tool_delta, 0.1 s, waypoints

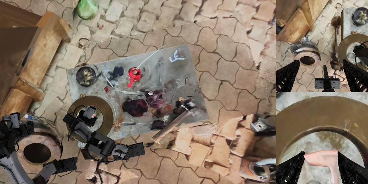R -319 1435 113, 19 86 47, 89 5 -44, 71. L -618 1150 33, -11 89 43, 98 2 22, 94. Camera 1457, 0 98 18, 100 0 0

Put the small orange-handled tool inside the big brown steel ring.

R501515506493505499460 L500500500500500500501
